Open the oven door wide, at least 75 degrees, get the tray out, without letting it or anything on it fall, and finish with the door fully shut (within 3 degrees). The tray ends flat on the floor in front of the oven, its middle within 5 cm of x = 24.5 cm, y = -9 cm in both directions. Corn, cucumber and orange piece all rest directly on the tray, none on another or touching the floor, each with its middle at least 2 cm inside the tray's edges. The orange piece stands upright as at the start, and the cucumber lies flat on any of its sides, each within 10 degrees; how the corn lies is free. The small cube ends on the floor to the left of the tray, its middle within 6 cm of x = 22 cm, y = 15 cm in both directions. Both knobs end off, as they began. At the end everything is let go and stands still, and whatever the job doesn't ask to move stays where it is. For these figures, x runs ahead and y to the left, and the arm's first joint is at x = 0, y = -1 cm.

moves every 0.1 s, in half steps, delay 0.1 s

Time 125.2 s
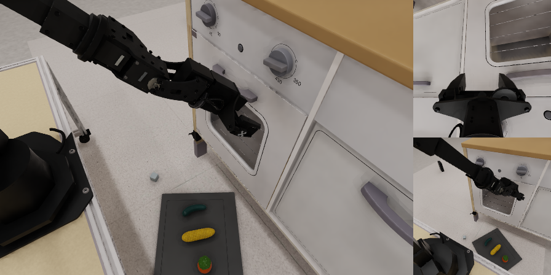C550 R516570319575563519475500597056

R464488497
R468490497499498503500
R471494498499498505500
R477494499
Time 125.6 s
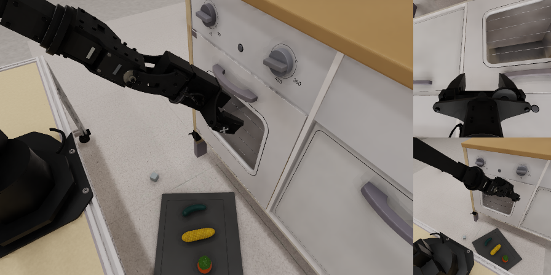C550 R511568318573565520474500596056

R478494498
R478496498
R484496500
R495496499
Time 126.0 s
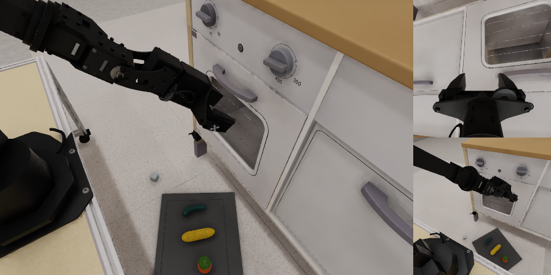C550 R508567318573565520473500596056

R504494495499502498500
R504496495
R500498496
hold
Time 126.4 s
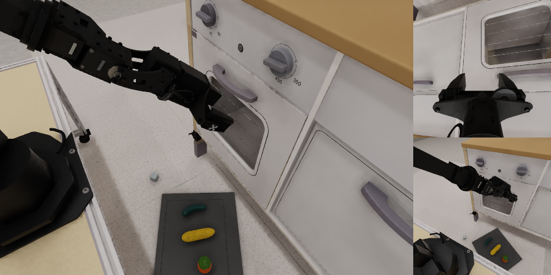C550 R508567318573565520473500596056

hold
hold
hold
hold
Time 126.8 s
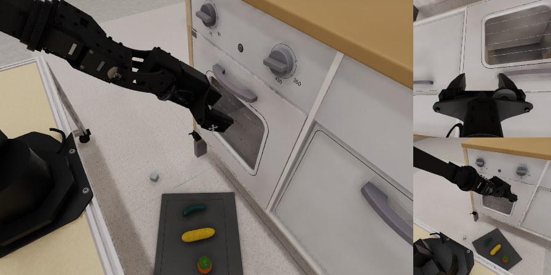C550 R508567318573565520473500596056

hold
hold
hold
hold
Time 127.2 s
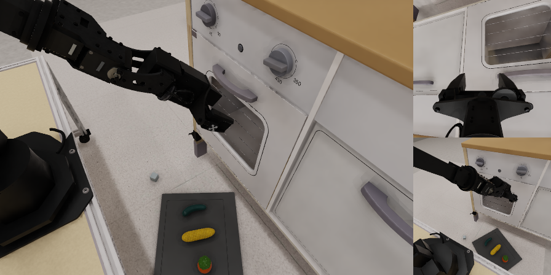C550 R508567318573565520474500596056

hold
hold
hold
hold
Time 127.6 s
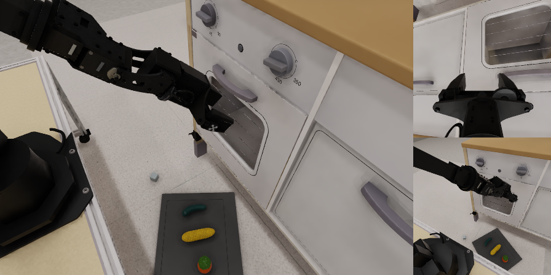C550 R508567318573565520474500596056

hold
hold
hold
hold
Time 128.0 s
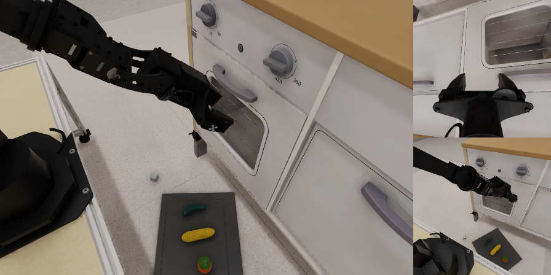C550 R508567318573565520474500596056

hold
hold
hold
hold
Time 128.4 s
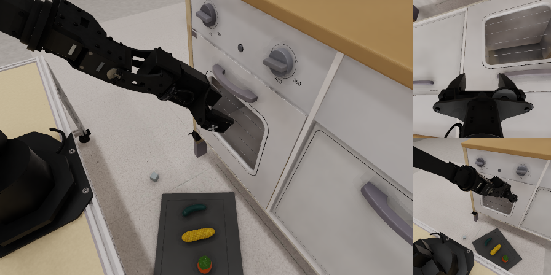C550 R508567318573565520474500596056

done
